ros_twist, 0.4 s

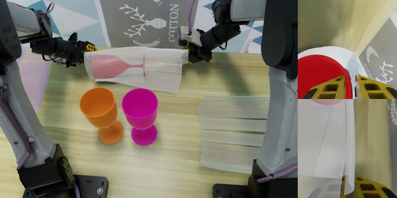R 436 -68 49, 9 66 -75, 98 7 18, 5. L 418 232 61, 35 -73 -59, 89 4 46, 11. Camera -84 -5 568, 55 7 -83, 7 -100 -4

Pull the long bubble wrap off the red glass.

right_twist: {linear: {x: 0.002, y: 0.005, z: -0.001}, angular: {x: -0.01, y: 0.04, z: -0.01}}
right_gripper: {position: 0.000}
left_twist: {linear: {x: -0.001, y: 0.001, z: 0.001}, angular: {x: 0.00, y: 0.01, z: 0.00}}
left_gripper: {position: 0.008}
